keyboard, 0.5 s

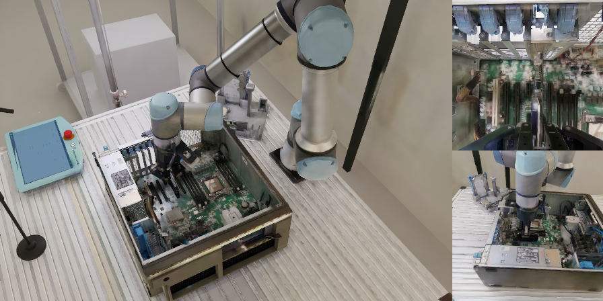R -175 1071 874, -2 100 -1, 88 3 47, 15. Camera 1147, 0 73 68, 100 0 0

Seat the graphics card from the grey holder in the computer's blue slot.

> r1 z30
